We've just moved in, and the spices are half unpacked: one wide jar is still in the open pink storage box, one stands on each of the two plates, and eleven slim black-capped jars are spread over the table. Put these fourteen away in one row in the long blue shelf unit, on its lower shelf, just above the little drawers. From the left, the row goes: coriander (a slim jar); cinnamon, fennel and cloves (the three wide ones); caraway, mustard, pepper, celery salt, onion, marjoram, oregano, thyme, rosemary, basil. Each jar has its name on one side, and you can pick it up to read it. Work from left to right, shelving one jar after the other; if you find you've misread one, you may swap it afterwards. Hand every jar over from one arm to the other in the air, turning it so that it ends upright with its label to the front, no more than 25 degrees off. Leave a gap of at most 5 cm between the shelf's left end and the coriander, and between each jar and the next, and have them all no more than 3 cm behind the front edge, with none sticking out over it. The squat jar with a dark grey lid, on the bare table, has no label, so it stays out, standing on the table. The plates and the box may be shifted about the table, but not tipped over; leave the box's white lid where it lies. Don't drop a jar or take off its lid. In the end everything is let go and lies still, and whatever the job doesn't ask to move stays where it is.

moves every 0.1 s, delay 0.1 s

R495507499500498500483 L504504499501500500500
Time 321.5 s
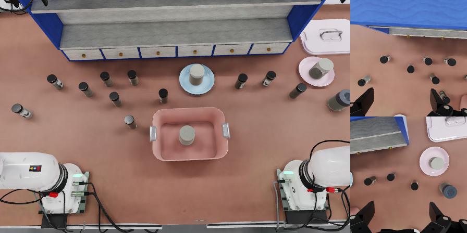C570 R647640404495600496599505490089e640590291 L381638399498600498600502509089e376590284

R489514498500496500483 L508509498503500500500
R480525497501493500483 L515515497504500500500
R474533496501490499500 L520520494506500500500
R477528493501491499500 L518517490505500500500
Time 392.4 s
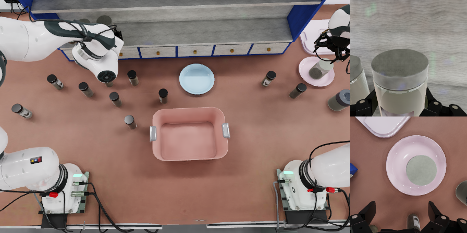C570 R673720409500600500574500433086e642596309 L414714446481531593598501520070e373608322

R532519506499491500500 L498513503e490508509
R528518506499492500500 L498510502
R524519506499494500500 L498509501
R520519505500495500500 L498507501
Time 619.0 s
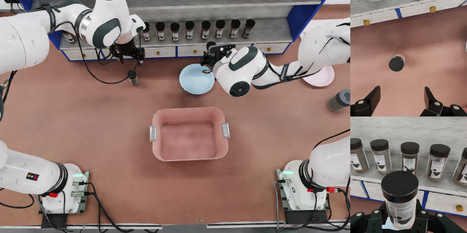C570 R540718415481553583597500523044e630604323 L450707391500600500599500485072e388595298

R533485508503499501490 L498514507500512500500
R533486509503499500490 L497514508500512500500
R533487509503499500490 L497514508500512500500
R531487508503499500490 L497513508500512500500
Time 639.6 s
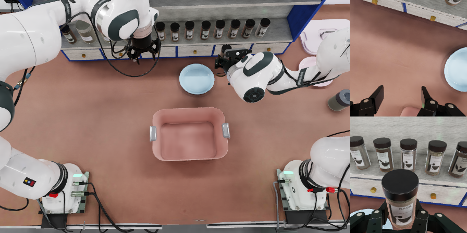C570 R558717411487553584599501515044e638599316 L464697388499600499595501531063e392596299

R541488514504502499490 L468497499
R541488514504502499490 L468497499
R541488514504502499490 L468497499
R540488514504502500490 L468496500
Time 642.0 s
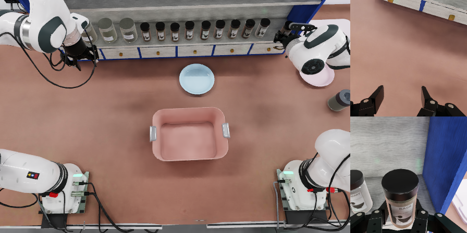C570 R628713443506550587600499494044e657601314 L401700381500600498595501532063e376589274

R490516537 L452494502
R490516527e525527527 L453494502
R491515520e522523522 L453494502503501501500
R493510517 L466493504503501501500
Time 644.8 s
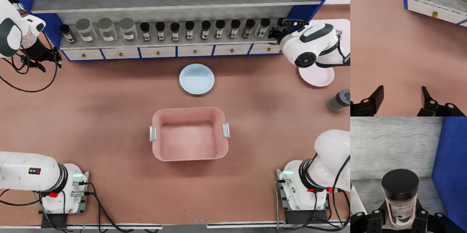C570 R626721453503550586600500496044e669613325 L368699379500600501595499531063e372589267

R500499497
R500499497
R500499497
R500499497
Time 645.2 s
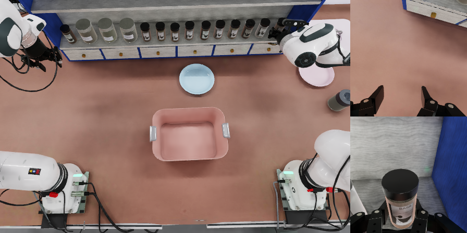C570 R626721453503550586600500496044e669612325 L368699380500600501595499531063e372589267

R500499497
R500499497
R500499497
R500499497
R500499498
R500499498
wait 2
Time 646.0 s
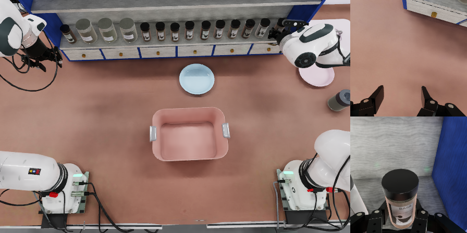C570 R625721452504550586600500496044e669612324 L368699380500600500595500531063e372589268

hold
hold
R501499502
hold
R501499502500500500520
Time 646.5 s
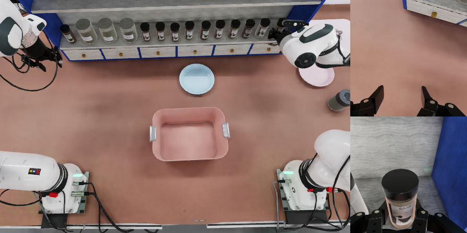C570 R625721452504550586600499496044e669612324 L368699380500600500595500531063e372589268

R501500502500500500520
R501499502500500501520
R501498502500500501515
R500497499
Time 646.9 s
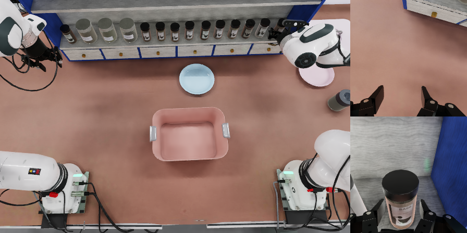C570 R626721452504550586600499496063e668611324 L368699380500600500595500531063e372589268

R500496497
R500494493
R501492489
R501492485
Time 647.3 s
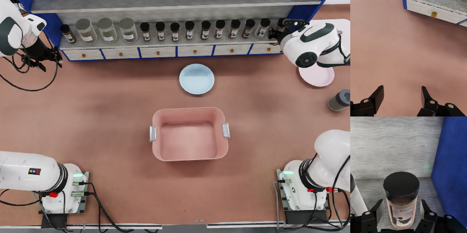C570 R625719452503550586600499497063e668610323 L368699380500600500595500531063e372589268

R501492481e501489484
R501493478e501488482
R501494476
R502495475
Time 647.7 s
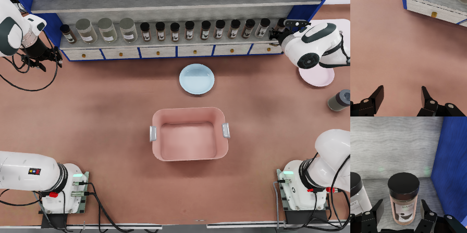C570 R625717448503551586600499497063e667607320 L368699380500600500595500531063e372589268

R502495475
R501492473
R501490470
R500485463500501500500
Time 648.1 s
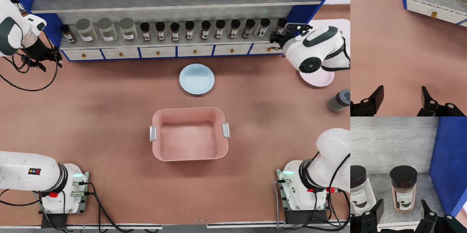C570 R625716441503551586600500497063e664603315 L368699380500600500595500531063e372589268

R501482459499501500500e467470460
R502483465e469474464
R504480464498501499500
R504479462496501499500
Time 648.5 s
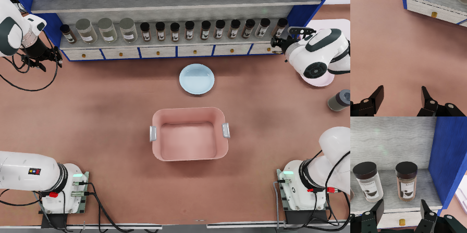C570 R624712432502553585600501497063e659598307 L368699380500600500595500531063e372589268

R504478464496501499500
R505480466495502498500
R506489474496502498500e502493471
R506491485498501498500e513498480
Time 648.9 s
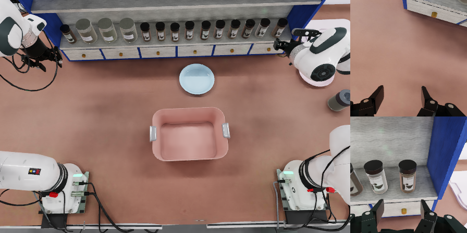C570 R623708421503558582600500496063e649592297 L368699380500600500595500531063e372589268

R505487497
R502483505
R498480508503498502500
R497479509503498502500
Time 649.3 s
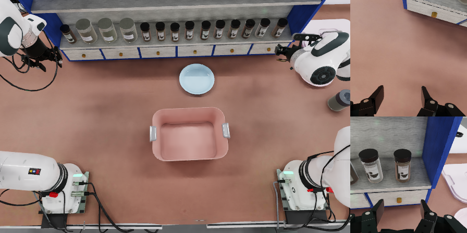C570 R625710418505560580600498495063e649592294 L368699380500600500595500531063e372589268

R497479509504498502500
R497479509504499502500
R498482508503499502500
R499487506502499502500
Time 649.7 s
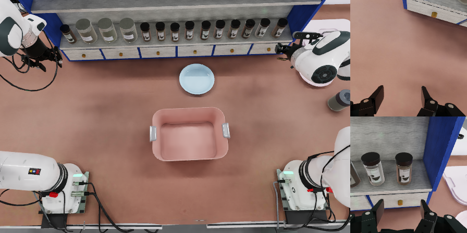C570 R625707420504558581600499496063e651592293 L368699380500600500595500531063e372589268

R500493503
hold
R499502500
R500504499
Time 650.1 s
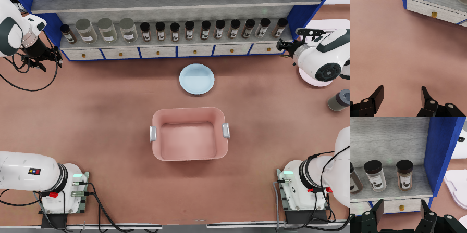C570 R625704421503557582600501496063e654592292 L368699380500600500595500531063e372589268

R500504499
R500504499
R500504499
R500504499
R500504499
R500504499
R500504499
R500503500
R499502501
hold
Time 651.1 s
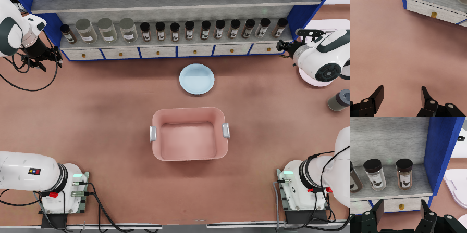C570 R625705420503558582600500496063e654592292 L368699380500600500595500531063e372589268

hold
hold
R500499502
R500498502
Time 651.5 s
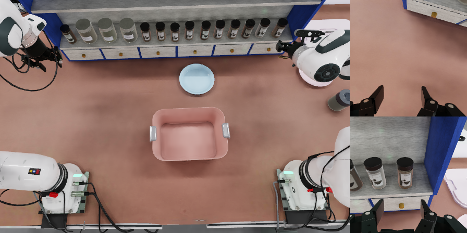C570 R625706420503558581600499497063e653592292 L368699380500600500595500531063e372589268

R500498502
R500497502
R500498502
R500498502
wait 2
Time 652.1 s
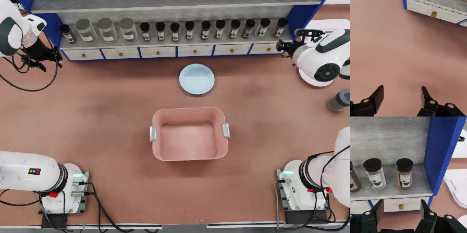C570 R625705421503558582600500496063e653592293 L369699380500600500595500531063e372589267

hold
hold
hold
hold
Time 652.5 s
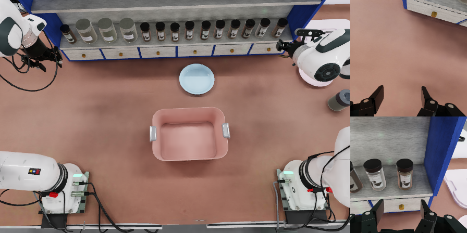C570 R625705421503558582600500497063e653592293 L369699380500600500595500531063e372589267

hold
hold
hold
hold
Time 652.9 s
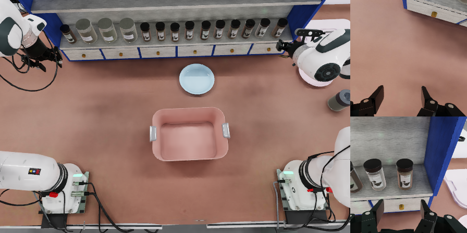C570 R625705421503558582600500497063e653592293 L369699380500600500595500531063e372589267

done
